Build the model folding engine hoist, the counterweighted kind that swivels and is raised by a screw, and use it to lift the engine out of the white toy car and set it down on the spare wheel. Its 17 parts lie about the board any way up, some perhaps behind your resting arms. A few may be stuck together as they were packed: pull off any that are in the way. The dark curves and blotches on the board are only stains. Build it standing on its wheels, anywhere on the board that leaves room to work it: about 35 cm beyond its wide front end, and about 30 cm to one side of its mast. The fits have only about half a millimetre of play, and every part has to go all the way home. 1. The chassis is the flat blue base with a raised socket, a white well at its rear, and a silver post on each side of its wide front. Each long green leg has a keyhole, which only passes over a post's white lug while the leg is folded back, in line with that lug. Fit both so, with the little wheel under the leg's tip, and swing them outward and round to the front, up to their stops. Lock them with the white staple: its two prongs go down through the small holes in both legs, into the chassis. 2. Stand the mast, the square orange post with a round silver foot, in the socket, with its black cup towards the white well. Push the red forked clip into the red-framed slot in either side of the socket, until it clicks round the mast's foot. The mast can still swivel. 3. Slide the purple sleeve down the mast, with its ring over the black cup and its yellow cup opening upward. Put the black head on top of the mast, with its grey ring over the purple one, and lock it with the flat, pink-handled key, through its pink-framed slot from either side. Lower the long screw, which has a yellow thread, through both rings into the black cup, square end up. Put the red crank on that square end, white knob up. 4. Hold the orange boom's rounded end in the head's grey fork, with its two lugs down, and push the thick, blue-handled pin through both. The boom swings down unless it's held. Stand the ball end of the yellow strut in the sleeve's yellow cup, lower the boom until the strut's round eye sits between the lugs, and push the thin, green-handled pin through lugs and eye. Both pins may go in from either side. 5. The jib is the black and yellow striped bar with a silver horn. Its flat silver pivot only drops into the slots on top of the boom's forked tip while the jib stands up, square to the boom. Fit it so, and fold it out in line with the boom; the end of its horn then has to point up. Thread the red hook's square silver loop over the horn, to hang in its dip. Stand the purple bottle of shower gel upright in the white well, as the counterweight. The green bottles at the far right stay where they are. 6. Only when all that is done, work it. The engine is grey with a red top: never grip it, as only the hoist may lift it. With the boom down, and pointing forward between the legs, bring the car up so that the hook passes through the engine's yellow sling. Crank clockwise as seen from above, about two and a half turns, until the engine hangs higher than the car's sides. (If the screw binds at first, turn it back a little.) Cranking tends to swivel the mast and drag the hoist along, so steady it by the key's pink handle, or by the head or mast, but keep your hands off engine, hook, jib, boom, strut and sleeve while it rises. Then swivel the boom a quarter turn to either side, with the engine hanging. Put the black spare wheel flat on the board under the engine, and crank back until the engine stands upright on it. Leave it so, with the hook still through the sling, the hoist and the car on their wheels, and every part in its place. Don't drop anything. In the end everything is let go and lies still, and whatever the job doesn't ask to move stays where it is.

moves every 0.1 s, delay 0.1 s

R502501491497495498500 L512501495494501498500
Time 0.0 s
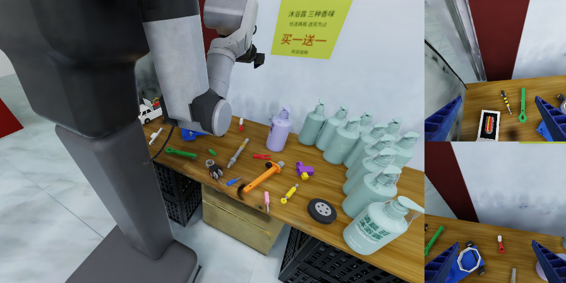C540 R532559436524558578596500471104e498554336 L433559486545557568583501444104e378555396

R504501481494489497500 L524502490488502496500
R511501465489483495500e551484470 L541503482480504494500e514491539
R513502454485479493500e561475464 L551506476473505493500e518487546
R517503445479479493500 L553510472469506495500
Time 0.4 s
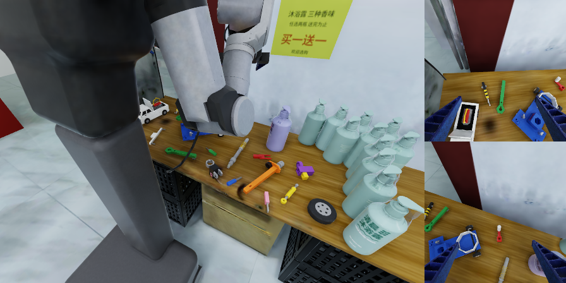C540 R533560424509569572600491496104e512548330 L448561478553570548580477444104e384553406

R515503443476480495500 L553514467466505497500
R516500446472485496500e556455492 L541521464465503504500e531479534
R513500447469490496500e563434489 L528526462466503510500e509474541
R510499452470492495500 L506527470473496519500
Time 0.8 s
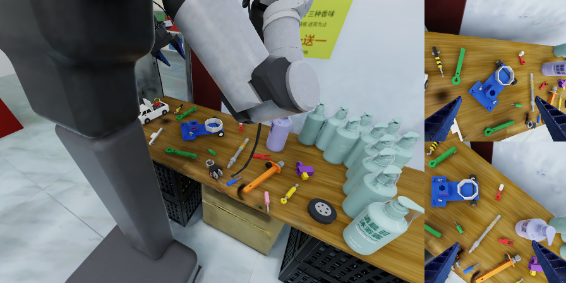C540 R538561398499594535596491526104e536527324 L466571461549587502581455462104e394542424

R507501456471495495500 L492526477479490527500
R505500469478497496500e528445508 L484517489487486529500e499455545
R504500478484498497500e517459508 L480509499494482530500
R502500489492499499500 L479503507500481529500
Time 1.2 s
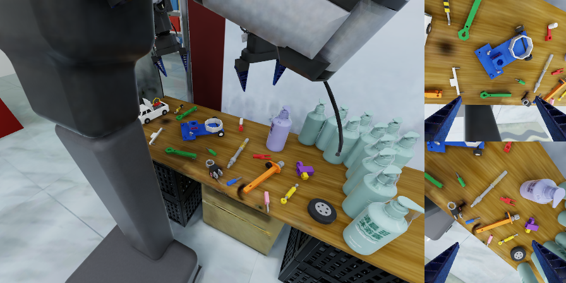C540 R540561387503600509595494532104e548509324 L460577456517598491597482487104e395528438

R501500497 L480499507502481528500
Re504483498 L482498510503485521500
Re505477497 L487497509503490515500
R502500499 L492499505501494508500
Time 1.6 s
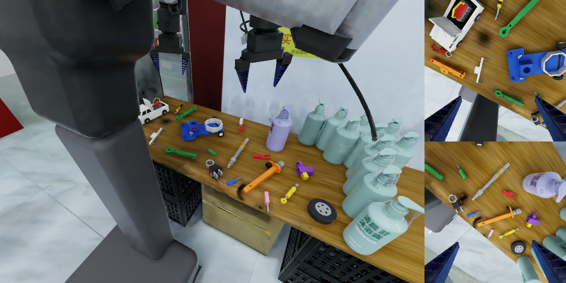C540 R540561386503600507594495532104e550503325 L454577458488599493599512509104e401514445

L498498503
hold
hold
hold
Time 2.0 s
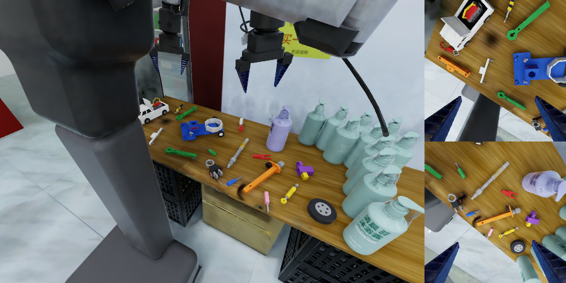C540 R540561386503600507594495532104e550501324 L454577459487599494598514511104e403512446

hold
hold
hold
hold
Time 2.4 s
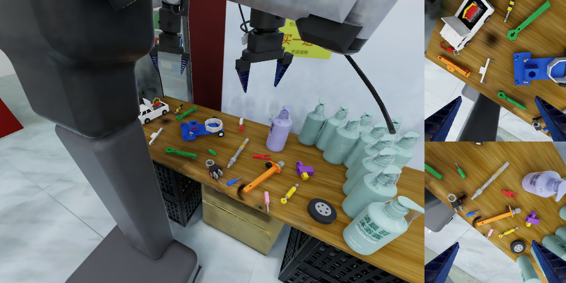C540 R540561386503600507595495532104e550501325 L453576459486599494598514511104e403512446

hold
R494512502499498500500
R487524505499496500500
R476541508498492501491e498515513
R470551511498489501491e496520518
R466558510497488501472
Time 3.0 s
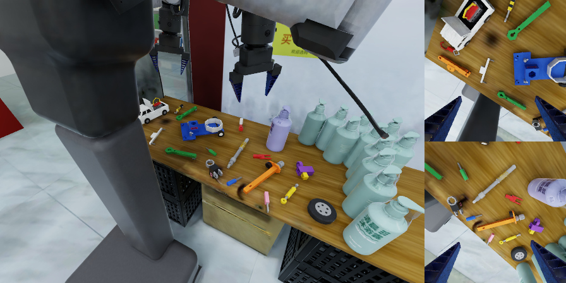C540 R533576390503600505591495541096e549508330 L453576459486599494598514511104e403512446

R465559511498488501476
R465560511498488501460
R466560510497489501467e482533524
R466560510497489501477e479531525
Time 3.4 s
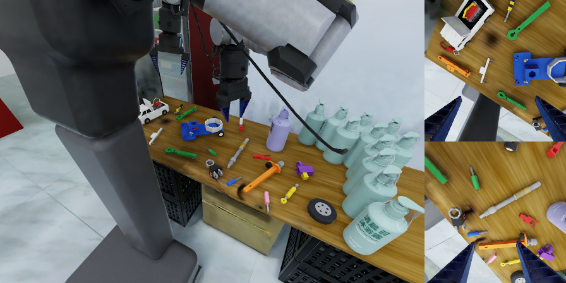C540 R519601395501600503583497556045e542523338 L453576459486599494598514511104e403512446

R468560511497488501492
R470559509497490501500
R474557508497492500500
R484545504498494500500
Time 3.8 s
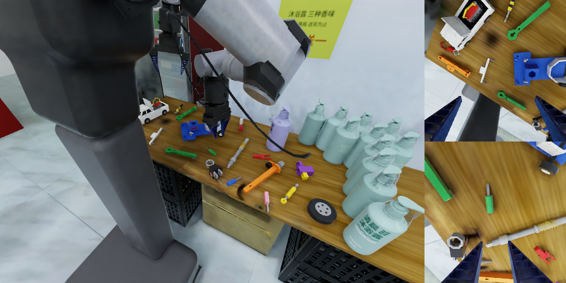C540 R507625400500600500574500568037e533534347 L453576459486599494598514511104e403512446

R492534501499497500500
R499518500
R498506499
hold
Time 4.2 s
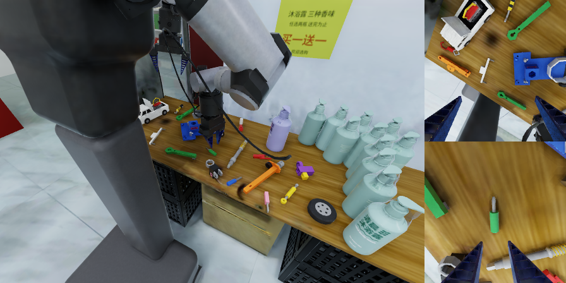C540 R505633400501600499572500570037e528538350 L453576459486599494598514511104e403512446

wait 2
R498508500
R498517500
R498524498
R499527497
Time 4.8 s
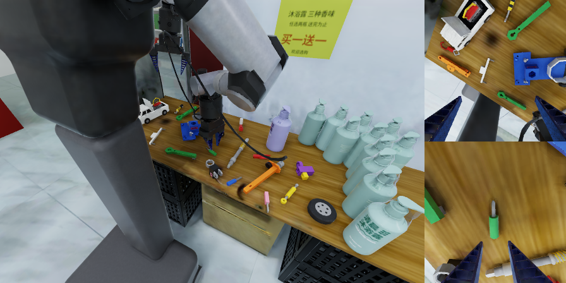C540 R505640401500600500572500570037e525540350 L453576459486599494598514511104e403512446

R500522497
R501516497
R500508499500500500463
R499503499500500500463
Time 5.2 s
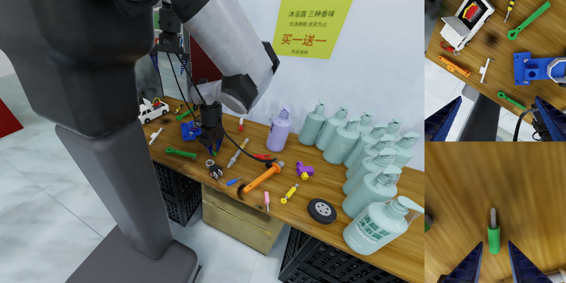C540 R505646400501600500572500570022e523542351 L453576459486599494598514511104e403512446

R499501499500500500478
R499500499500500500486
R499500499500500500486
R499501499500500500486
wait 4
R499492499
R499483499
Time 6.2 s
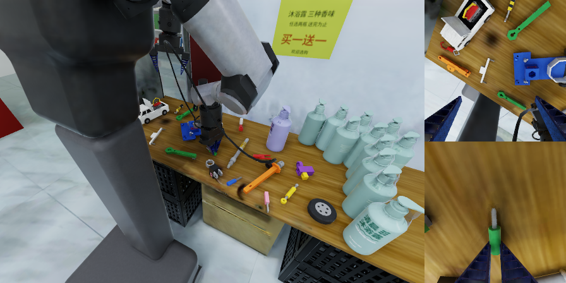C540 R505645400501600500572500570014e523541351 L453576459486599494598514511104e403512446

R507481505500508500490
R515484512500517500490
R526490519501527500490
R533495522501533500490
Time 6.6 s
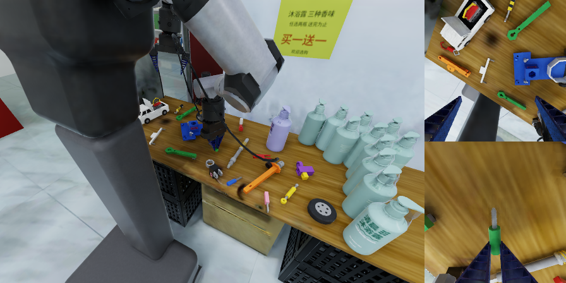C540 R510639403500600499586500551014e524540352 L453576459486599494598514511104e403512446

R527505518501527500490
R518512513501519500490
R508516505500509500490
R504515503
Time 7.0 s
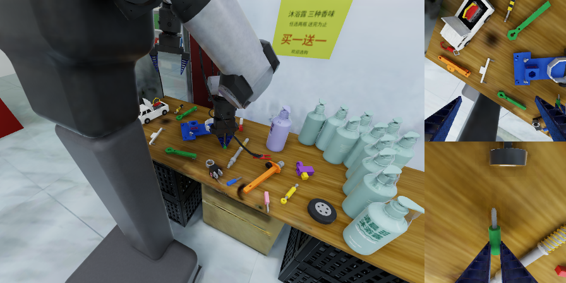C540 R518643408500600500597500525014e522540355 L453576459486599494598514511104e403512446

R500508502
R501502501
hold
hold
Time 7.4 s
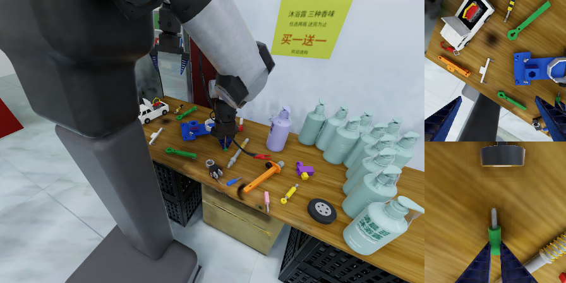C540 R518645408500600500597500524014e521541357 L453576459486599494598514511104e403512446

hold
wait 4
R500500500500500500518
R500500500500500500518
R500500500500500500514
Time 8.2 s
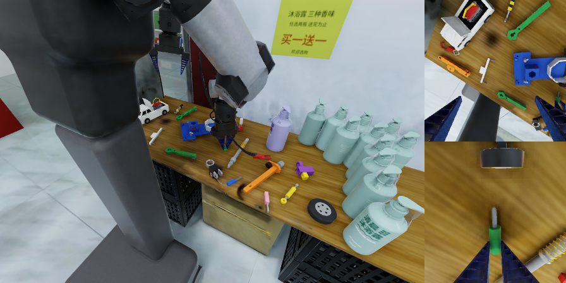C540 R518645408500600500597500525030e521541357 L453576459486599494598514511104e403512446

hold
hold
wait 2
R500489500
R500477500
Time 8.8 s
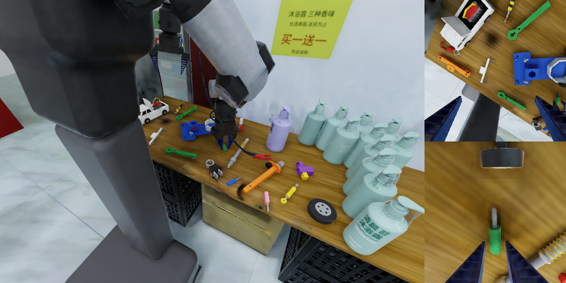C540 R518644408500600500597500525030e522540356 L453576459486599494598514511104e403512446

R499474500
R496476499500498500500
R477485493497487500500
R459492489495478500500
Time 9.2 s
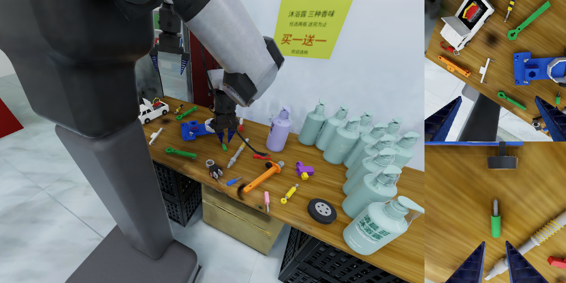C540 R516635407501600498595499531030e524539355 L453576459486599494598514511104e403512446

R441498486494470500500
R437500486494466500500
R434494486496465499507
R437486487497466498507
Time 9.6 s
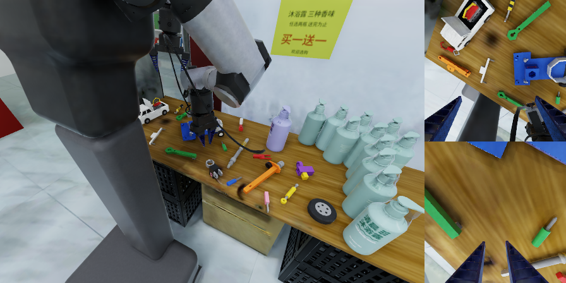C540 R491634402505599491571502570033e517542360 L453576459486599494598514511104e403512446

R438484490499469499500
R442486492501471499500
R462500493501480499500
R479514495500489500500
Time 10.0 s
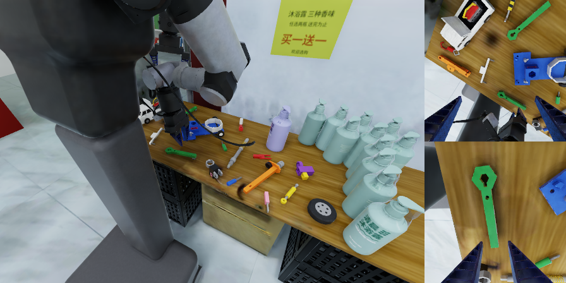C540 R468629398509599494538502592037e508544365 L453576459486599494598514511104e403512446

R497513497499497499500
R499504498
hold
hold
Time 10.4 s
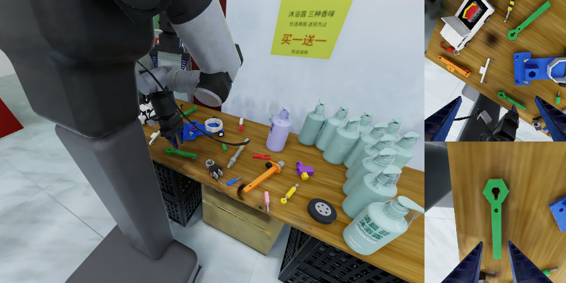C540 R467632398510599494536502593037e505545366 L453576459486599494598514511104e403512446

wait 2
R500509500501500501500
R500517501
R502523499501500500500
R502526498
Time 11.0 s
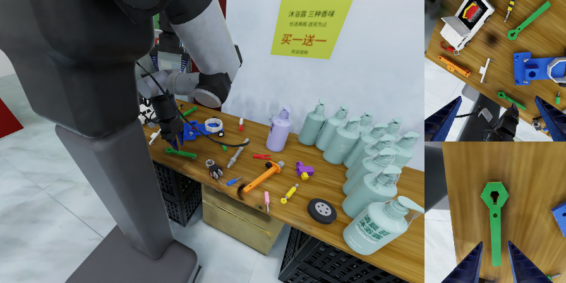C540 R467638399509600496536500593037e504546365 L453576459486599494598514511104e403512446

R503521497
R502515498
R501508499500500500463
R500503498500500500463
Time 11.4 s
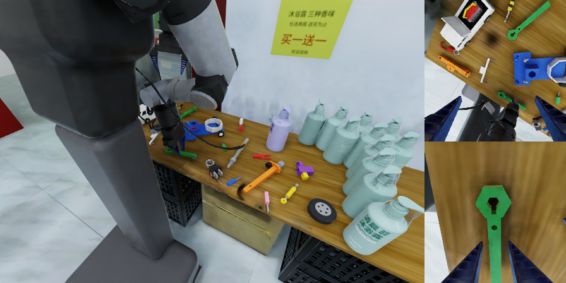C540 R467645398509599496536500593023e502547365 L453576459486599494598514511104e403512446

R500501499500500500477
R500501500500500500485
R500501499500500500485
R500501499500500500485
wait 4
L503504492495497497500
L506508484489493493500
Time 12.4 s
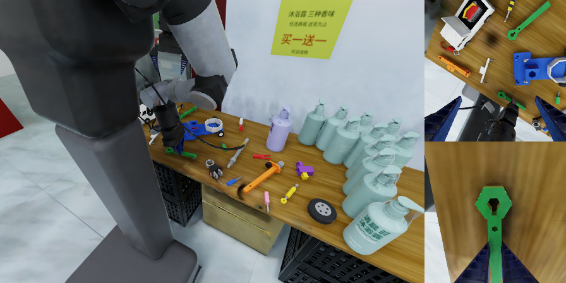C540 R467645398509599496536500593016e502547364 L454576458488599491598513512104e402513446

L511514475480487488500
L515516470474482486500e481513499
L516516469472480485490e478516497
L514516472473479486490
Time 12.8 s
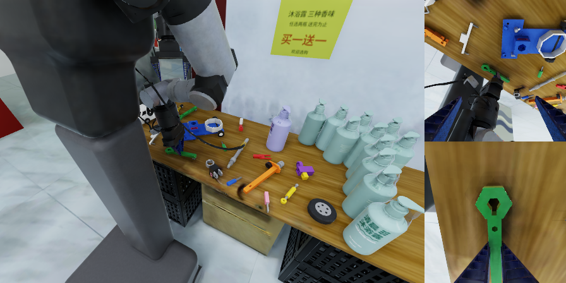C540 R467645398509599496536500593016e502547364 L461582446513590459595501531100e396520444

L516513473472478486485
L518511475472477486489
L520507479472475487484
Re503497504 L519506481472475488489
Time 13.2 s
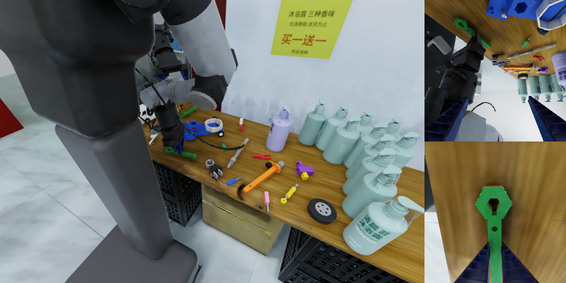C540 R467645398509599496536500593016e502547365 L468585435547562437580501560080e389531437

Re503497505 L521501488473474490482
L521498493473473492487
L518494499473472495491
L514493502473472497500
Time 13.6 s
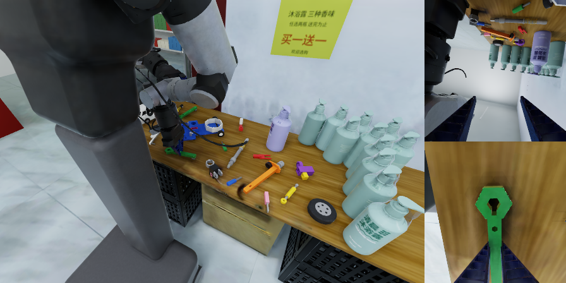C540 R467645398509599496536500593016e502546366 L477584432576530443552522582062e383543425

L503495504474472498500
L493499503474472500500
L482504503473473502500
L476504503473473501500
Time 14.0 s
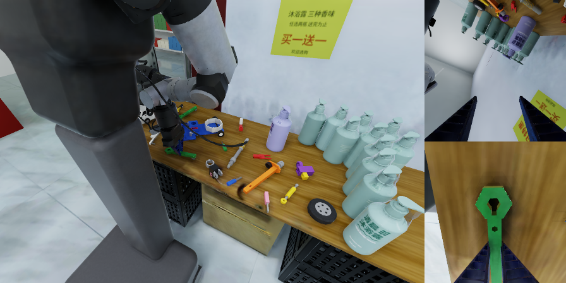C540 R467645398509599496536500593016e502546366 L476583433595513470518556581061e371551406

L468508504473473503500
L464510503472474504500
R501492500 L459511503472475504500
R501483500 L455513503472475504500
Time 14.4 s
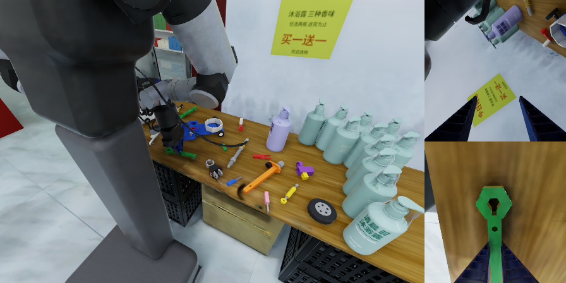C540 R467644397509599496536501593016e503545366 L462587435599512503488585552061e358551383

R509479511501498501490 L452515503473476505500
R516480521501497503490 L451515503474477505500
R530483536502495503490 L460512502481482504500
R537485547502493504490 L470509500487488503500
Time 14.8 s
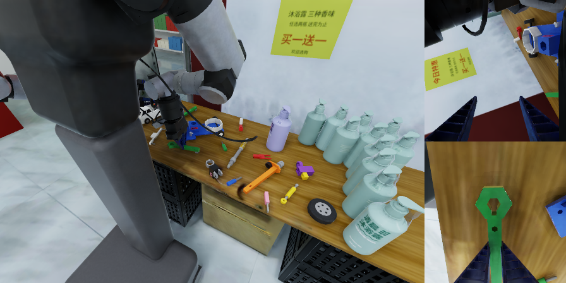C540 R475636407505600497529502596016e510540369 L443594436593524528472596510061e348544367

R542486551503494503490 L484504501493494502500e489490495
R543486550503495503490 L494501501e493495500
R531497536502496502490
R523507525502498501490
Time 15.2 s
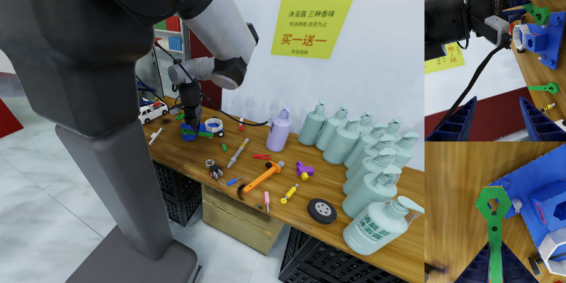C540 R489632424502600500522499598016e515535373 L440594437591527530471595505061e346542364

R509509509
R504505504
R499504502
R500504501
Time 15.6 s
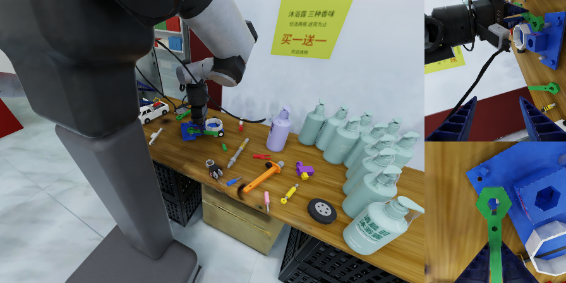C540 R491635426501600500521500598016e514535375 L440594437591527531470595505061e346542364

R500502501
hold
hold
hold
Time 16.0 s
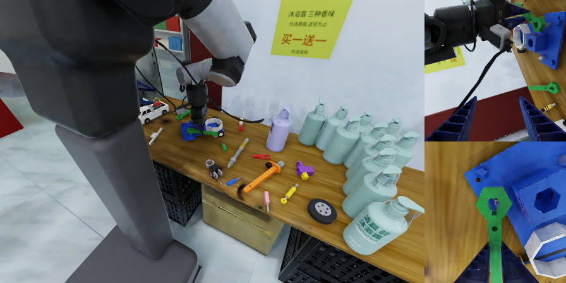C540 R491636426501600500521500598016e513535375 L440594437591527531470595505061e346542364

hold
R499500502
R498501504499500500490
R498501503
R500501502
hold
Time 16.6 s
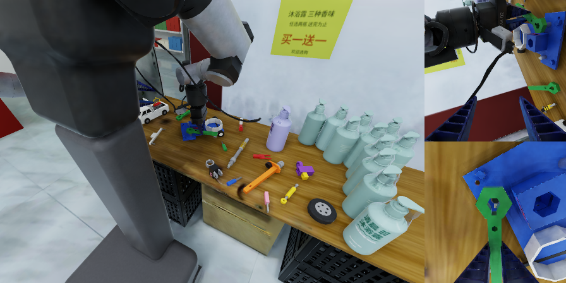C540 R490636427501600499521501598016e512535376 L440594437591527531470595505061e346542364

R500501501
R499502501
R500502500
R500502500
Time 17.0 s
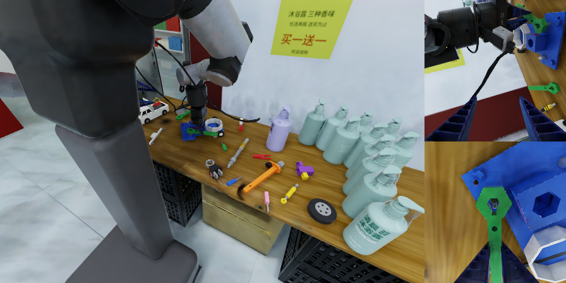C540 R490637427501600499521500598016e512535376 L440594437591527531470595505061e346542364

R500502500
R500502500
R500502500
R500504499
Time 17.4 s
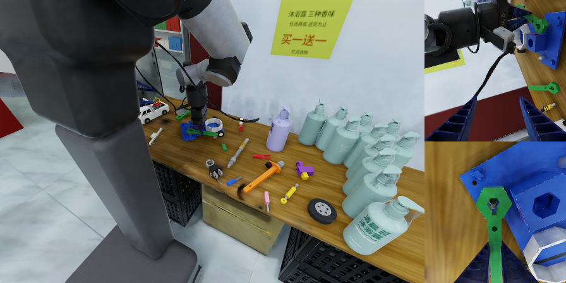C540 R490638427501600500521500598016e511535376 L440594437591527531470595505061e346542364

R500506499
R500507499
R500507500
R500507499
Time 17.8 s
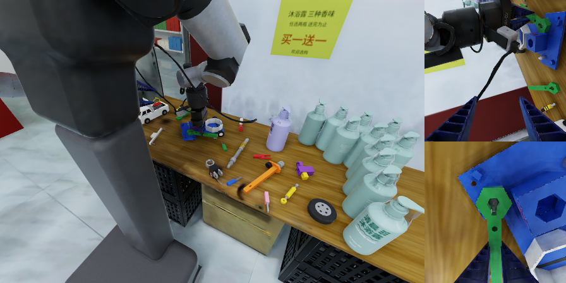C540 R490640427501600499521500598016e510536377 L440594437591527531470595505061e346542364

R500507499
R500507499e497498504
R501507499e498497505
R501504500
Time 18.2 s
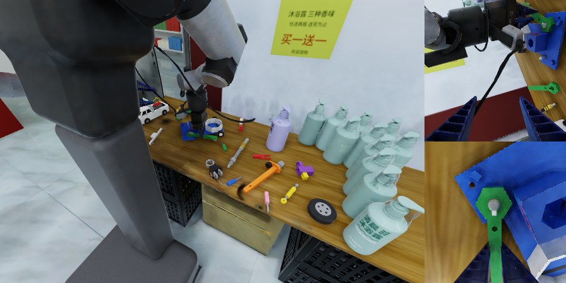C540 R490643427500600499521500598016e508536377 L440594437591527531470595505061e346542364

hold
R500500500
hold
R500499500
R500498499
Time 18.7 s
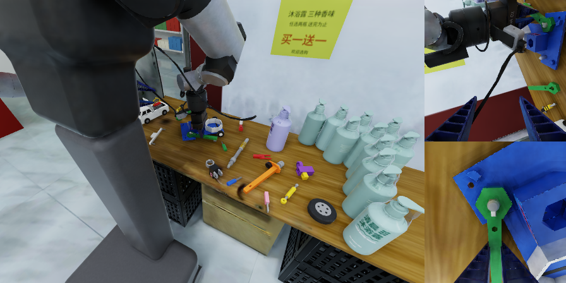C540 R490643427501600499521500598016e508535378 L440594437591527531470595505061e346542364

hold
hold
hold
hold
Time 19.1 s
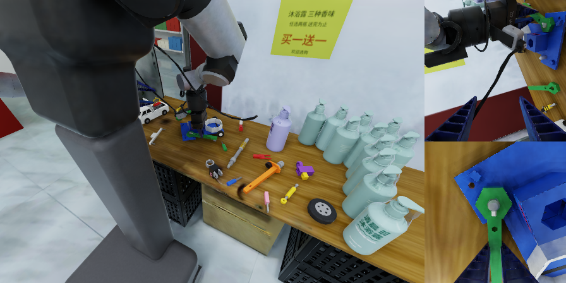C540 R490642427501600500521500598016e509535378 L440594437591527531470595505061e346542364

R501500500500500500514
R500500500500500500513
R500500500500500500510
hold
hold
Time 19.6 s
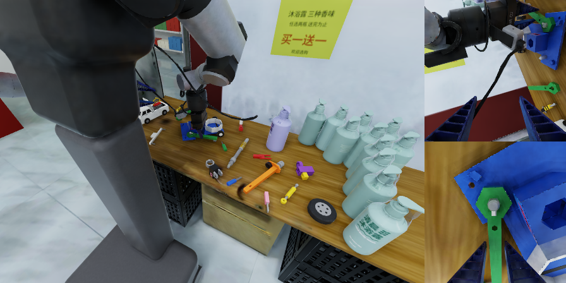C540 R490642427501600500521500598027e509536377 L440594437591527531470595505061e346542364

hold
R499500495500507500500
R497500491500515500500
R493499488500521501500
R491498487500525501500
R489499487500526501500
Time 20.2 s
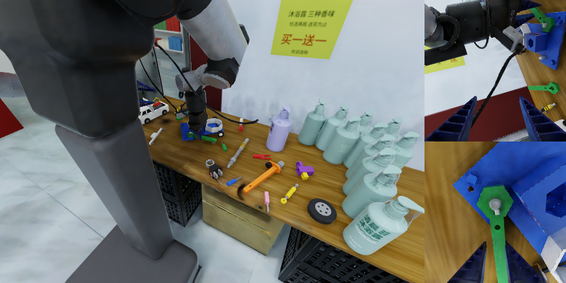C540 R489642422501600499549500587027e510537375 L440594437591527531470595505061e346542364

R487499488501526501500
R486499490501526501500
R486499491500526501500
R485499493500526500500
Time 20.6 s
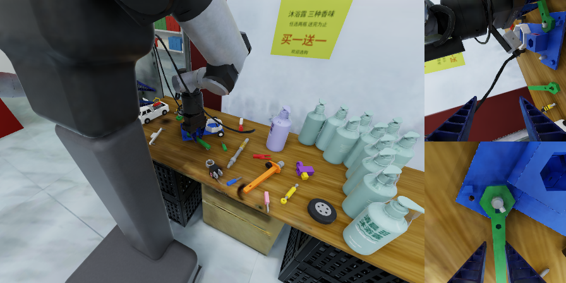C540 R485642417500600500579500561027e509540371 L440594437591527531470595505061e346542364

R483499495500526500500
R482499496500526501500
R483499497501526501500
R484500499501526501500
